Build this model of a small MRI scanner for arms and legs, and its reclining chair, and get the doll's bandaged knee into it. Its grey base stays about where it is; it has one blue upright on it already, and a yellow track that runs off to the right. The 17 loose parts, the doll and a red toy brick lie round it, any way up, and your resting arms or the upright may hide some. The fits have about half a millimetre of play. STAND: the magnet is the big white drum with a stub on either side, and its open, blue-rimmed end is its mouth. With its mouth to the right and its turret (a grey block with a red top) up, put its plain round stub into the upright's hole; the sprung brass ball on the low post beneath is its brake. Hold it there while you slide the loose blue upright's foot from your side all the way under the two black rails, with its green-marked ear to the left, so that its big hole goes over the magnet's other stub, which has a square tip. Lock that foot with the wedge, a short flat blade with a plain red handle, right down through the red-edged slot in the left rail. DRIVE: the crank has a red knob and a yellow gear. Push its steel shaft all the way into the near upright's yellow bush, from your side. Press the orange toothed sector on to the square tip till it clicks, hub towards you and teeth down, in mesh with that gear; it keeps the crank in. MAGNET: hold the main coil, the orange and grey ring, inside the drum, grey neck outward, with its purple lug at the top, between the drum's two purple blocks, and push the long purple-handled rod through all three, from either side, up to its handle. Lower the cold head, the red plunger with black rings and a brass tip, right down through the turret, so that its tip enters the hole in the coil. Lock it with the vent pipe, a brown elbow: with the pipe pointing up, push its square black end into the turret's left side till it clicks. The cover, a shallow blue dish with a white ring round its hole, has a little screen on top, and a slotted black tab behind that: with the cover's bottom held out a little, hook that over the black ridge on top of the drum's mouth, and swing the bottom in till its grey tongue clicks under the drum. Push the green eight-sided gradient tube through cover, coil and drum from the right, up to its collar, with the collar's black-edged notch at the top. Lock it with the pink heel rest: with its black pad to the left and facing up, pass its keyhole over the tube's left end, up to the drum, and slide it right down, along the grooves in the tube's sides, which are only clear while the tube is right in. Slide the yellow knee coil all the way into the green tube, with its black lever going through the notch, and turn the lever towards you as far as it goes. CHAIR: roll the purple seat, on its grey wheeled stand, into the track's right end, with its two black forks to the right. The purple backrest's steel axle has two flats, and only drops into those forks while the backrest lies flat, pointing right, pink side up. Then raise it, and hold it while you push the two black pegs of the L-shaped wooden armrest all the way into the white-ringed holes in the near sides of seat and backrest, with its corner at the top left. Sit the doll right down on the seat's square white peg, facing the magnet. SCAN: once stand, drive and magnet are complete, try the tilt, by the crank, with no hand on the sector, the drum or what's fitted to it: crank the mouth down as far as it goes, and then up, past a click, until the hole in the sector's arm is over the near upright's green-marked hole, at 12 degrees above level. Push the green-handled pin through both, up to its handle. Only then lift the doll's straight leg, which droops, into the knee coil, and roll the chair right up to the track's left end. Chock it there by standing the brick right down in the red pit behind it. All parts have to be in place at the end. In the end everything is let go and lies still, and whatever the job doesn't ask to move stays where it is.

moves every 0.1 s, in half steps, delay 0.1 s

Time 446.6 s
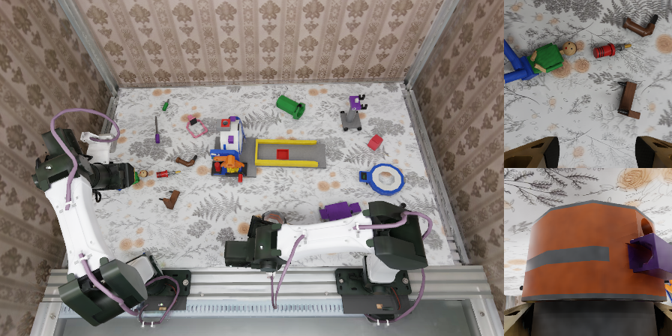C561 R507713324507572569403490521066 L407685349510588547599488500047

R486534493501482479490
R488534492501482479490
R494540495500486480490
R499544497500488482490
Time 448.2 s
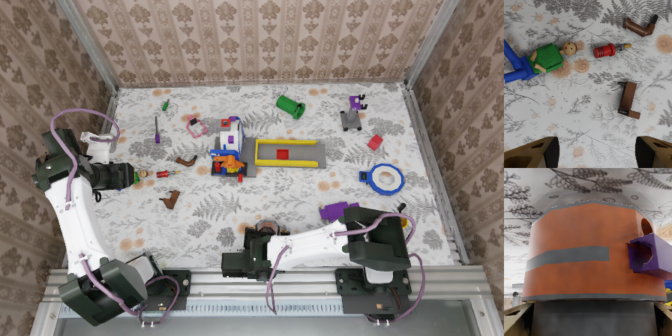C561 R503723322505571570401496511066 L407685349510588547599488500047

R508518502500496487490
R506514501501496489490
R505508503500498491490
R504504502
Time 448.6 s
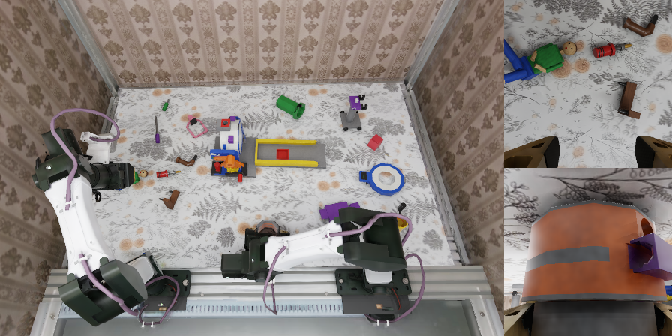C561 R504725322507571570400500510066 L407685349510588547599488500047

hold
hold
hold
hold
R501500498498500499521
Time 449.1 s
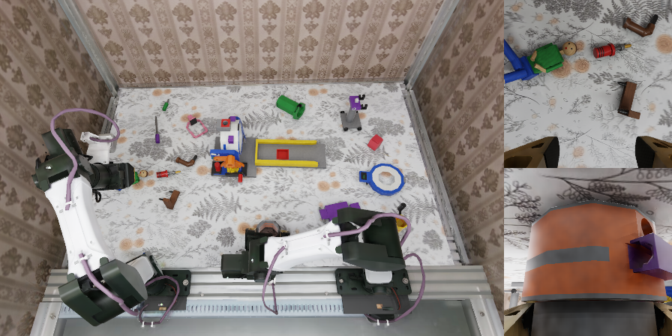C561 R504726323507570571400501509066 L407685349510588547599488500047

R501500498498500499521
R501500498498500499518
hold
hold
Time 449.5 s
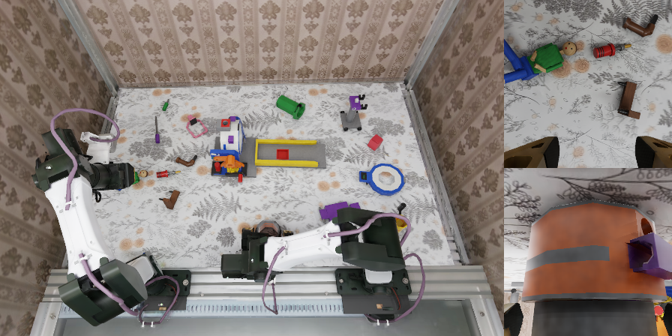C561 R504726323507570571400502509086 L407685349510588547599488500047

hold
R501492489
R499482479
R496472471
R492466465
R494460457497502505500
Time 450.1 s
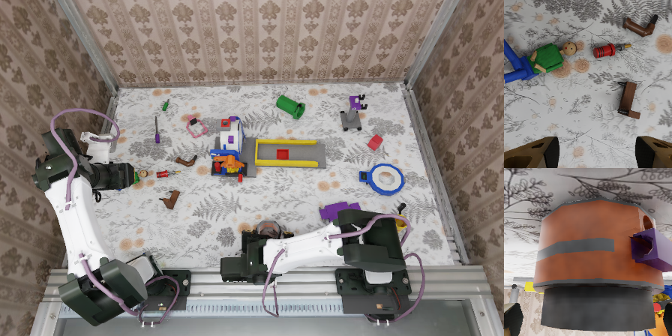C561 R504723320508570571400504507086 L407685349510588547599488500047

R498454453498504504500
R502464463498506504500
R506478478498506504500
R511492492496508503500
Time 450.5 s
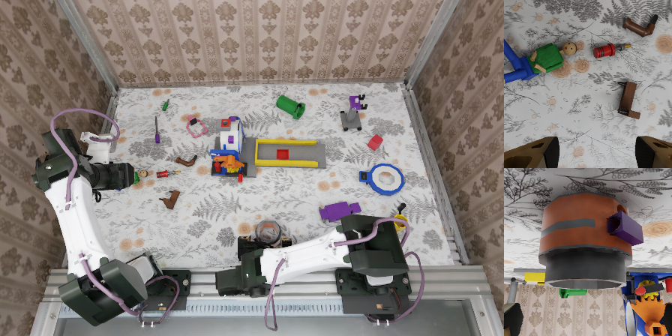C561 R502718315506569572400503506086 L407685349510588547599488500047

R507496494496506503500
R503498493496504505500
R501498494496504505500
R501498494496504505500
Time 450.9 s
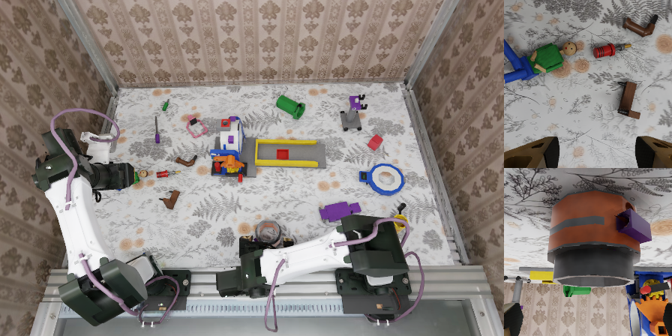C561 R503717315508569572400503508086 L407685349510588547599488500047

R500496496
R497496496
R496494498
R496494498
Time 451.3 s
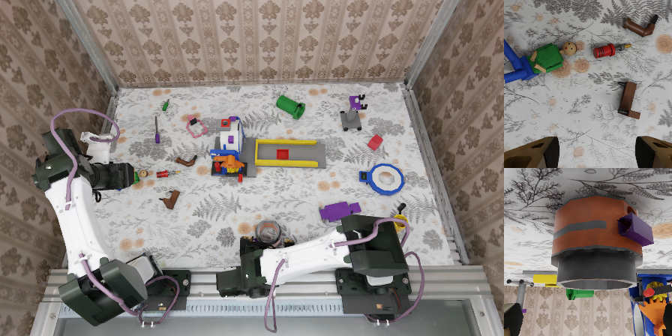C561 R504718314509571570400503510086 L407685349510588547599488500047

R498496499
R498496499
R500496500
R498496499
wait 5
